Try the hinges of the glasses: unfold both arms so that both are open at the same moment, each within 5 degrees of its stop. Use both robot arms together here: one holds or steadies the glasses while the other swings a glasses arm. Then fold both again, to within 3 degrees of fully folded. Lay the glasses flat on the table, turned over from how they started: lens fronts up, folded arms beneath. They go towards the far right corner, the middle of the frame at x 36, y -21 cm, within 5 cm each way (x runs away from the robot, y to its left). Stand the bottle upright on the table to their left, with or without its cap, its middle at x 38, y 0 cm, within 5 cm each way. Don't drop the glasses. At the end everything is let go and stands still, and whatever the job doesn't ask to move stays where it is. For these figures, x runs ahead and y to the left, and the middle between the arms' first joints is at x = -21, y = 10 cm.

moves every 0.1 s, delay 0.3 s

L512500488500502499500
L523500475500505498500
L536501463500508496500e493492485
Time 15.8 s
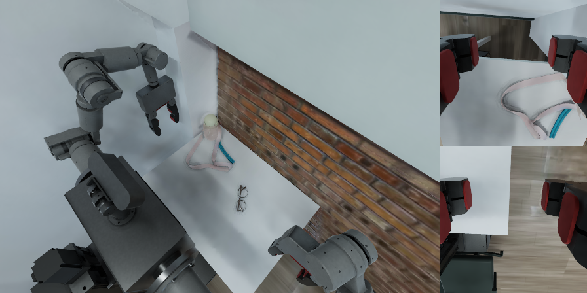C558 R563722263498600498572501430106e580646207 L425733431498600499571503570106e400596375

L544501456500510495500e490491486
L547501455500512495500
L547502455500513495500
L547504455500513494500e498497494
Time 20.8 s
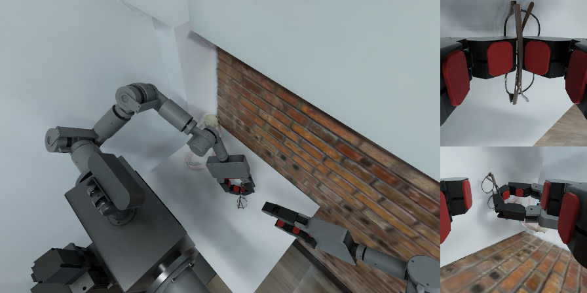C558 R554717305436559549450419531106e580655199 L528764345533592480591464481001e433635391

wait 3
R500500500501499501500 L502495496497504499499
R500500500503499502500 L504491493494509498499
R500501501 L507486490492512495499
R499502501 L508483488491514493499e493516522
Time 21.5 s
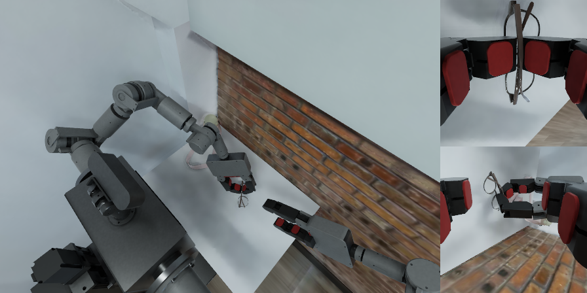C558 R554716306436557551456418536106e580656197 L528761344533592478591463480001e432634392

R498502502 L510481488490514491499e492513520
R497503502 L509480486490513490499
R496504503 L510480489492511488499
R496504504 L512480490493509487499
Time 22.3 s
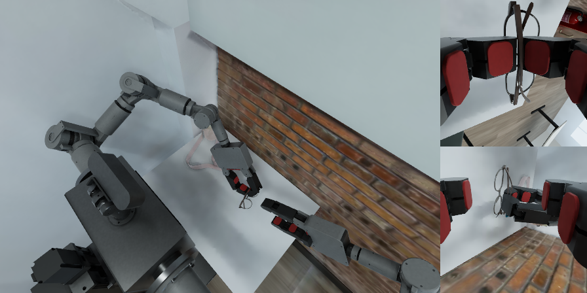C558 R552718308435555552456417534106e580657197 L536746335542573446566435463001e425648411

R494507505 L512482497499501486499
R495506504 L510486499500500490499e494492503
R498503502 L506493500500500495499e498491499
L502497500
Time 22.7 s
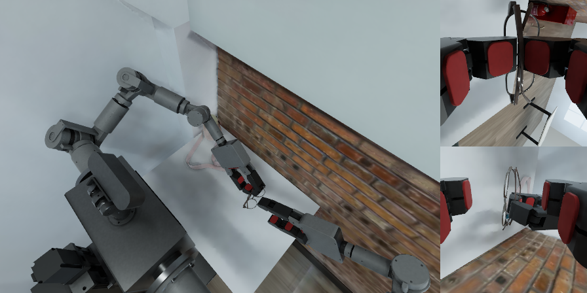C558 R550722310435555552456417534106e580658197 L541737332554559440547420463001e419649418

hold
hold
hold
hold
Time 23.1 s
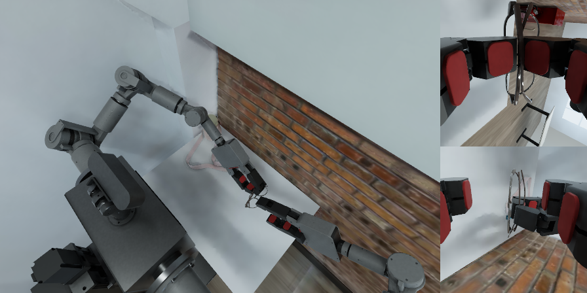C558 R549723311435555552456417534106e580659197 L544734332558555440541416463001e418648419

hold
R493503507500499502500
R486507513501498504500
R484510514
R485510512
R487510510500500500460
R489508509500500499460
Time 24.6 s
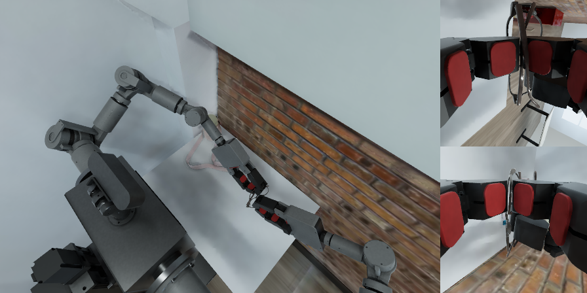C558 R540730319433552552459415533002e581662201 L544733332559554440540416463001e418648419

R495504503
R496503502
R498501501
hold
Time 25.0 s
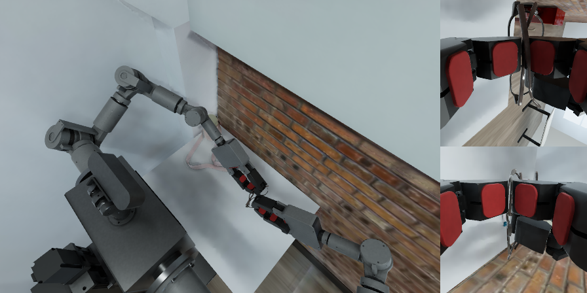C558 R538731320432553552459415533002e581662202 L544734333558555440540417462001e417648419

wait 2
R501502500497502502499
R502504499494504504499
R502505498491505506499
R502506497490506507499
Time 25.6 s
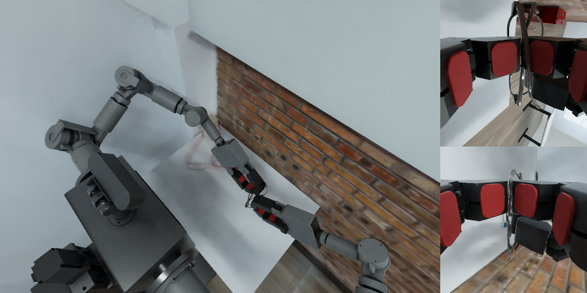C558 R537732320432553552460415534002e581662202 L543735333558555440541417462001e417648419

R502506497490506507499
R502506498491506507499
R502504499494504504499
R501501499497502502499
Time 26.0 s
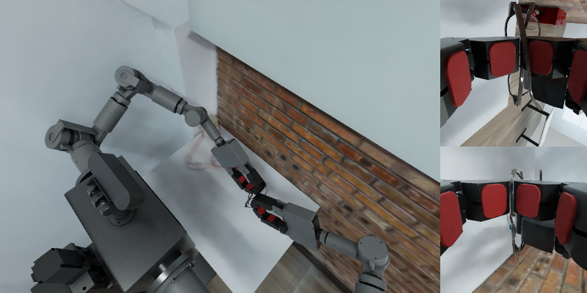C558 R537733320431552550469416544002e582662204 L543735333558555440542417464001e417648419

hold
hold
hold
hold
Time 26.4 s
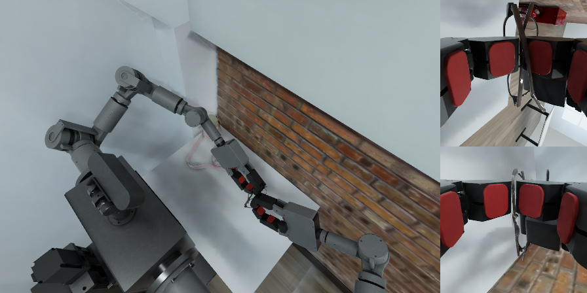C558 R537734319430552549473417550002e582663205 L543735332558555440542417464001e418648419

hold
hold
hold
hold
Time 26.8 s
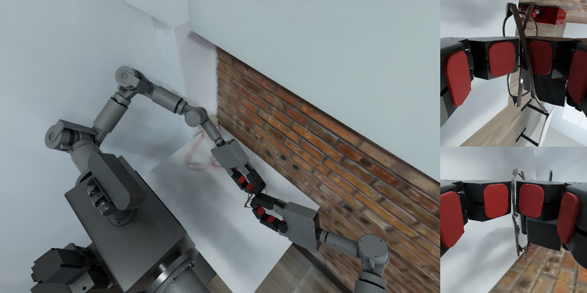C558 R537734319430552549474418550002e582663205 L543735332558555440542417464001e418648419

hold
hold
hold
L498497503501499501534
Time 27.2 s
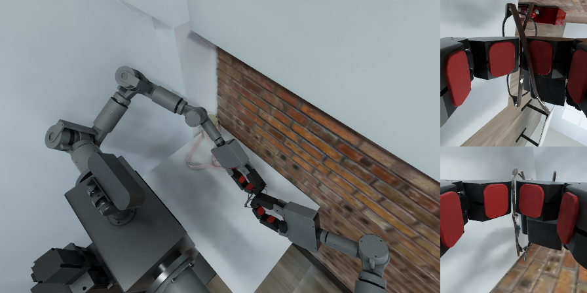C558 R537734319430552549475418551002e582663205 L543735333558555440542417464001e417648419

L496494507503498502534
R499498501503498497499 L496492509505497505531
R498496502507496495499 L496492510507497508500
R499494503509494494499 L496492507509496509500e508451461
R498493503511493492499 L496493505510495510500e509451453
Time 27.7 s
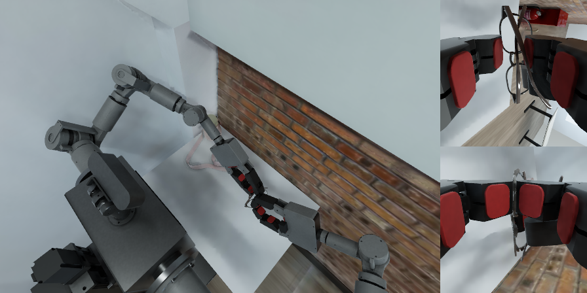C558 R537734319430552549475418551002e582663205 L542733334558558443543419461040e417642416

R498494502509495493499 L496492498511495511540
R499496502506497496499 L496491492512495512540
R499498502503498498499 L498496494510495510540
L500500496508496508533
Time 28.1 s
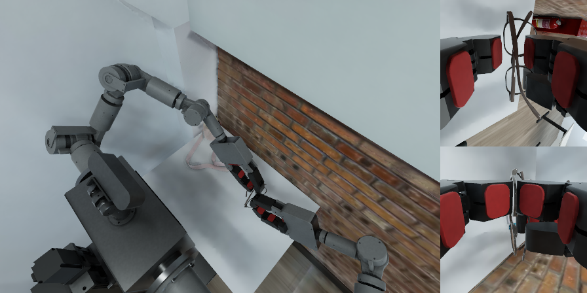C558 R536733320432553550464415539002e581663203 L541730337552573455556431453051e421624401

L499501498504498505513
hold
hold
hold
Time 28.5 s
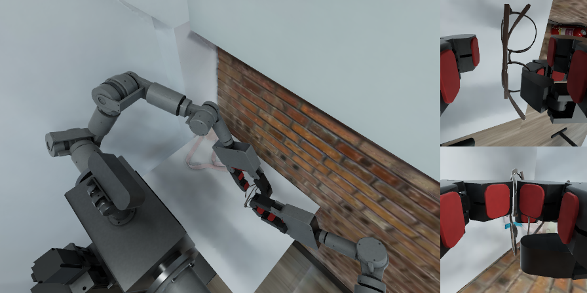C558 R536732320432553551461415536002e581662202 L540728334544584468566446448106e426618382

hold
L500501500498499497460
L500503501497499495460
L502501501498499497460
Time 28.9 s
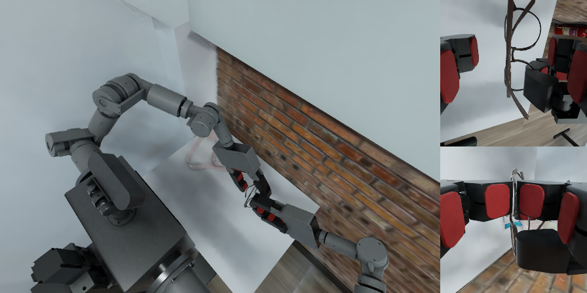C558 R536732320432553551461415535002e581662202 L540728334542585469567447447106e427618382

L501501500499500499460
L500502500500500500490
L501502499
hold
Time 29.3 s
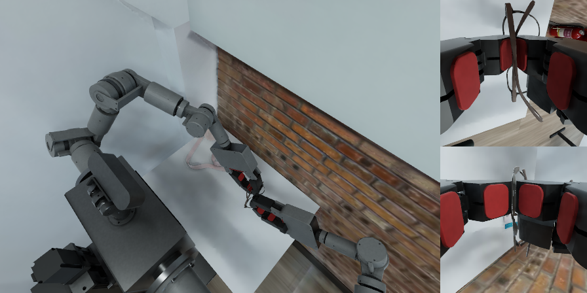C558 R537732320432553551461415535002e581662202 L539730334546582467565443449009e424616384

hold
L501498500e500503505
L500496500e499502506
L498491501
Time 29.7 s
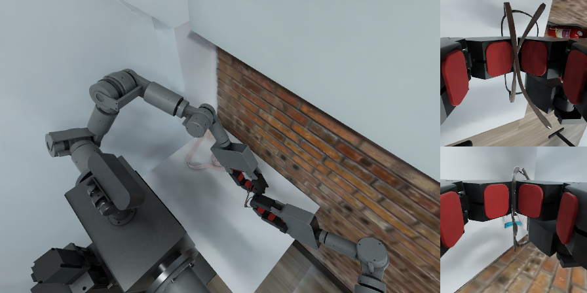C558 R537732320432553551461415535002e581662202 L540730334547582467565443450001e424616384

L498485502
L498491501
L499498501
hold
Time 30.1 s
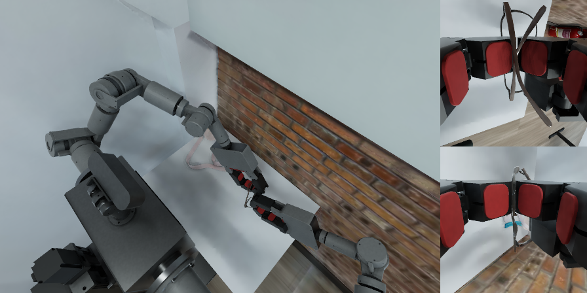C558 R537732320432553551461415535002e581662202 L539728334546582467565443449001e424616386

hold
L500493500501500502500
L499487501501501504500
L499486501
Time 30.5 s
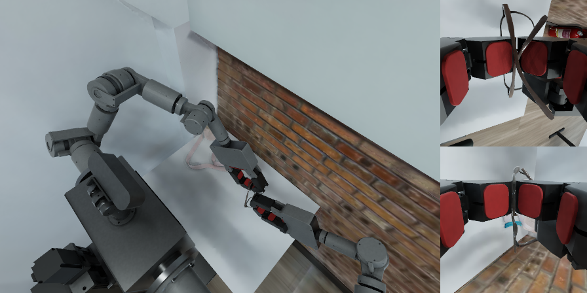C558 R537732320432553551461415535002e581662202 L539726335546582467565443449001e423616386

L499487501
L504488506501499499500
L509490513
L511493515502499499500
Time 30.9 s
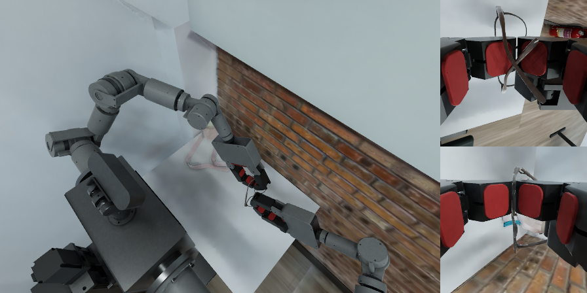C558 R537731321432552552461415535002e581662202 L540720335544584468566445449001e424616384

L511496514e503502496
L505498508
hold
L490492492
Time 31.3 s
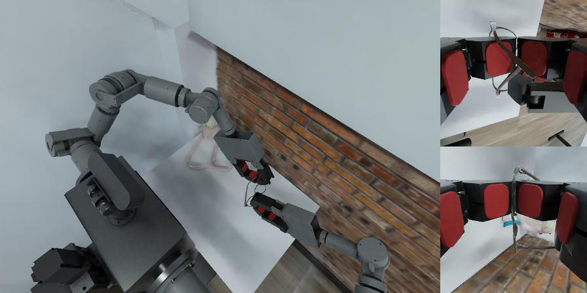C558 R537731321432552552461415535002e581662202 L543716340546583469566445449001e425616384

L480484483498501501500
L478480481497502502500
L476480480497502502500
L478484482498502502500
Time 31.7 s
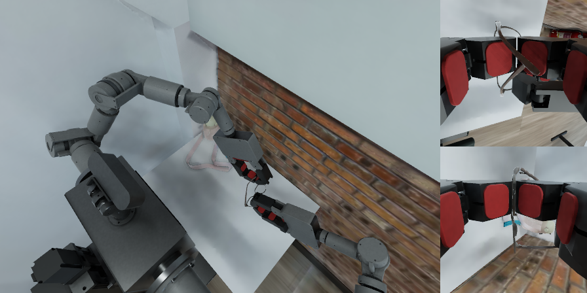C558 R537731321432552552460415534002e581662202 L540715339544584469566446448001e424615383

L481487483498502502500
L489493490
L496498496e495493493
Le497495493
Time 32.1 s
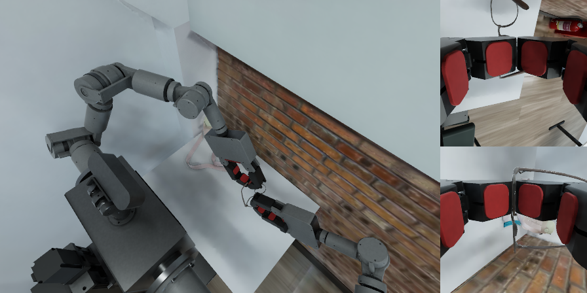C558 R537731321432552552460415534002e581662202 L532707331541584465566446448001e419609383

hold
hold
hold
L498499499
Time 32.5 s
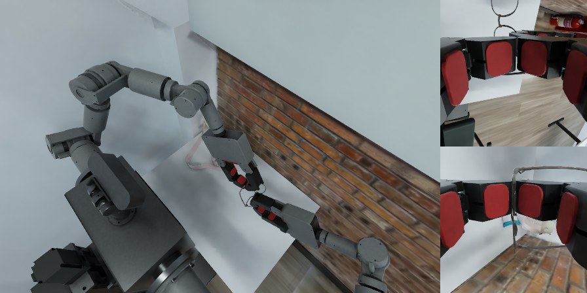C558 R537731321432552552461415534002e581662202 L529706329540584464567446449001e417607382

L497499497
L496487510
L497475524
L487475519499500500500
L477479509498501501499e479485505
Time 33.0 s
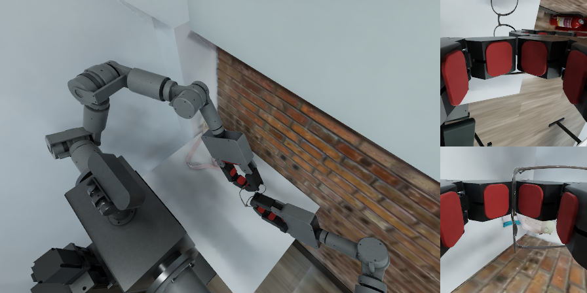C558 R537731321432552552461415534002e581662202 L528705328540584464567446449001e416606382

L471490492497503503499e483488500
L470498477495504504499
L479511474495503503499
L488522475496503503499
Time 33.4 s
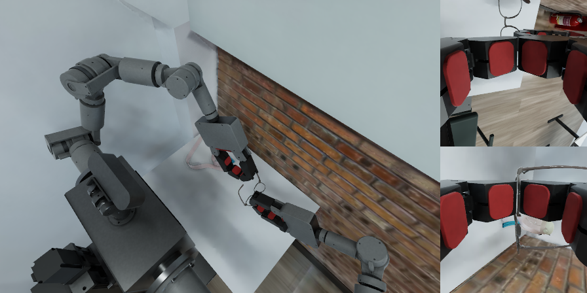C558 R536731321432552552460415534002e581662203 L522696335539584462567446449001e411604385

L502525485498501501499
L511528494e510504489
L515522507504497497499e504497484
L517516517506495495499
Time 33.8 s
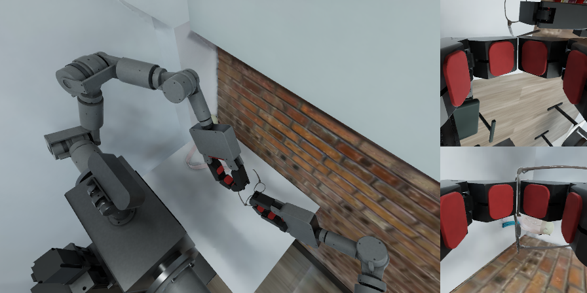C558 R536731321432552552460415534002e581662203 L514701325534583455567445449001e409603385

L521514521507494494499
L523516521508494495499
L525519520507495495499
L526521520506495495499
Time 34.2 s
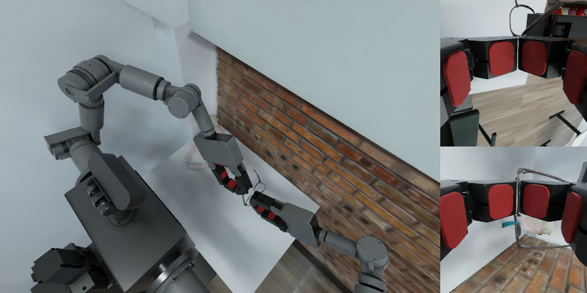C558 R536731321432552551460415534002e581662203 L520710328539583461566445449001e411602381

L522522515504496497499
L518523508503498498499
L515523500e516514502
L512523495e516517509
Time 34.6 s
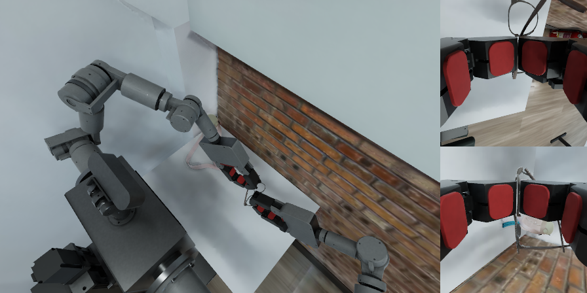C558 R536731321432552551460415534002e581662203 L531718336548583473566445449001e414603374

L510521493
L509518494
L505510496
L501503499
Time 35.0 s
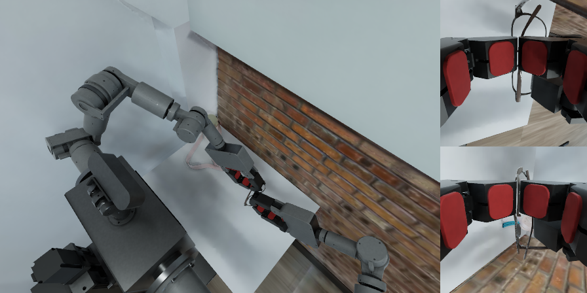C558 R536731321432553551460415534002e581662203 L537728337550583476566445449001e419608374

hold
hold
hold
L490490502498497502499
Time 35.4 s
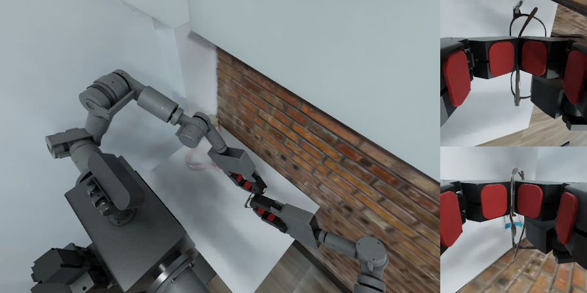C558 R536733320432553551460415535002e581662203 L539732335550583475566445449001e422610376

L481481504497495503499
L479468503497498502499
L479458503497502502499
L480454505496503503499
L482451507494504503499
L488456512496503502499
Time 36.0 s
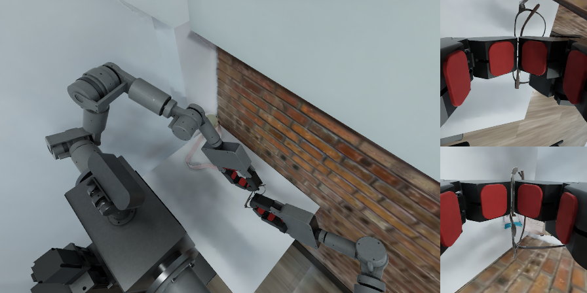C558 R536732320432553551460415535002e581662203 L531723336547584474570446453001e416606379

L494462516
L505475521502498499499e496494493
L514485525504497498499e501495487
L519499524505497497499
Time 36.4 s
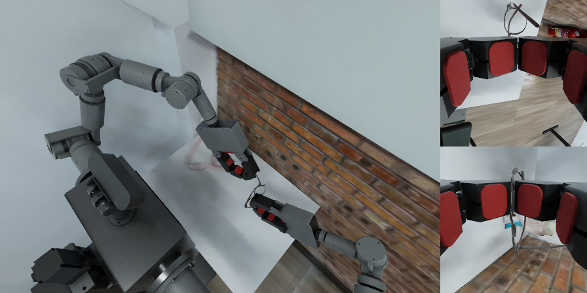C558 R536732320432553551460415535002e581662203 L526702341544584467570445454001e410604388

L522511522505497497499
L519521512503498498499
L515529503502498499499
L509529495500499500499
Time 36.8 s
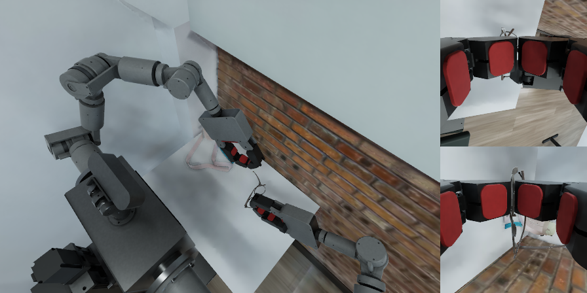C558 R536732320432553551460415535002e581662203 L532697350548583473569445453001e411604385

L503527489
L498528483498502501499
L497528479497503501499e509510505
L496528478496503503499
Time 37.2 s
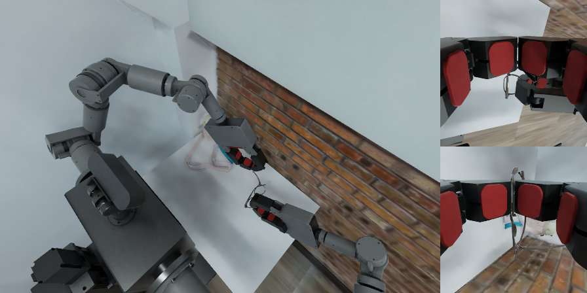C558 R536732320432553551460415535002e581662203 L537709352549584476570446453001e415607383

L497527477495504504499
L499526478496504503499
L501525478497502502499
L504521484
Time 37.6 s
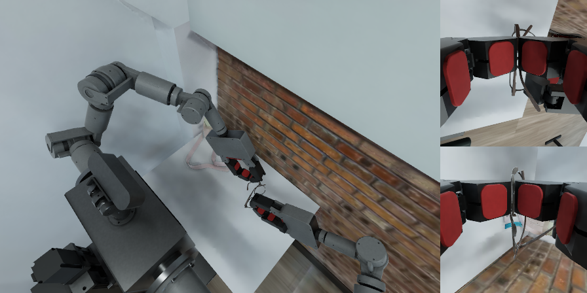C558 R536732320432553551460415535002e581662203 L536721343545584470570446454001e419611385

L506518490
L505512495e507511503
L503507497e505509506
L501503499
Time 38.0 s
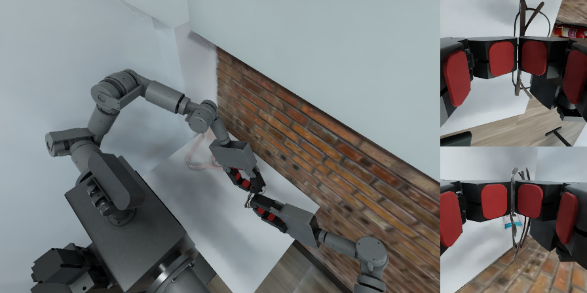C558 R536733320432553551460415535002e581662203 L537731335542584466570446453001e425617385

hold
L495489504
L490478508
L486472510501500499499
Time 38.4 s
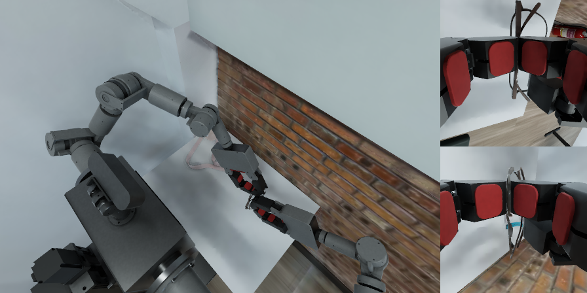C558 R537733320432553551460415536001e581662203 L539732334543584466570445454001e426619386

L486468511502498498499
L493479507
L499494502
hold
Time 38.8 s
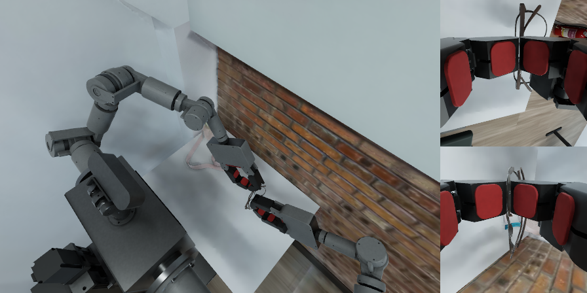C558 R536733320432553551460415535001e581662203 L533725337543584467570446453001e422615387

hold
hold
hold
R495494508496506508499 L493496512504498501540
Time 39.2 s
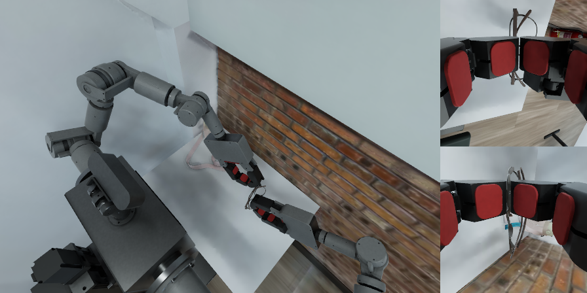C558 R536733320432553551460415535001e581663203 L533720338545583468569445454001e417610386

R489488517491512516499 L486492524507495503540
R487482525486517525499 L479488535509492504540
R487479531483521531499 L475486544511490505540
R492481532480522532499 L475485546512490505540
R499483532479522533499 L474486546513490505531
R504487531478522534499 L473488546512490505534
